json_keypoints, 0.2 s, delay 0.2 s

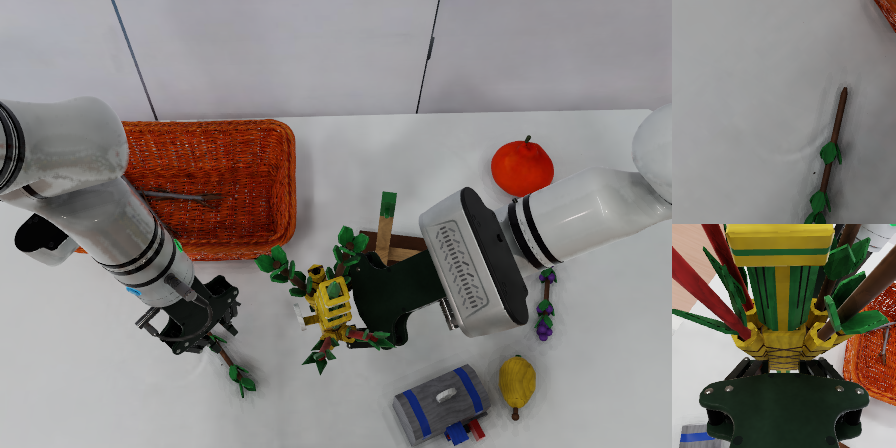R 328 -6 204, -7 76 -65, 92 31 26, 24. L 352 117 105, -4 -20 -98, 73 -68 11, 18. Camera 110 -6 764, 50 -1 -87, -2 -100 0
{"right": {"points": [336.9, -96.8, 282.1, 308.0, -12.8, 198.5, 348.2, 0.8, 209.8]}, "left": {"points": [355.8, 141.8, 222.5, 365.4, 104.5, 107.3, 337.8, 130.4, 102.9]}}

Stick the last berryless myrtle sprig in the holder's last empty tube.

{"right": {"points": [337.0, -96.7, 282.1, 319.0, -9.1, 201.5, 337.3, -2.8, 206.6]}, "left": {"points": [354.0, 127.3, 192.9, 365.5, 109.8, 73.1, 341.4, 140.5, 72.7]}}
